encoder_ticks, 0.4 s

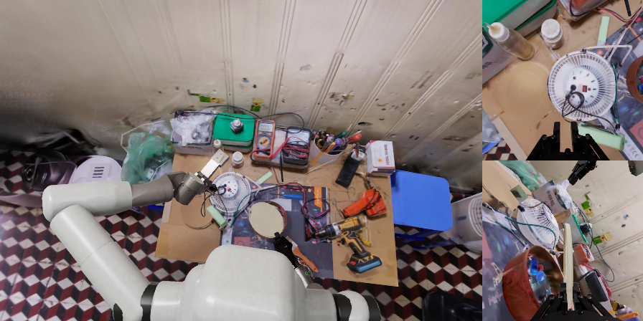R joints -37 33 -30 -88 -60 -14 -45, 232 -117 110, 86 50 -7, 30 -40 86, 8. L joints -98 47 126 -116 -115 31 35, 400 139 197, 33 -19 -92, -60 -80 -5, 14. Camera 49 4 1308, 38 2 -92, 5 -100 0
1624,2421,1703,1047,1370,1894,1534,8,936,2579,3478,729,744,2404,2450,14

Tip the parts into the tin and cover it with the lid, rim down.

1638,2424,1705,1065,1270,1997,1529,0,936,2579,3478,729,744,2404,2450,15
